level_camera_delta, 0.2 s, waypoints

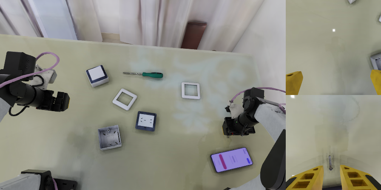R 386 774 239, 1 100 0, 100 -1 1, 23. L -307 603 290, 4 95 32, 99 0 -12, 94. Camera 804, 2 88 47, 100 -2 0

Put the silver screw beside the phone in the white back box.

R499511496500499501499 L500500500500500501501
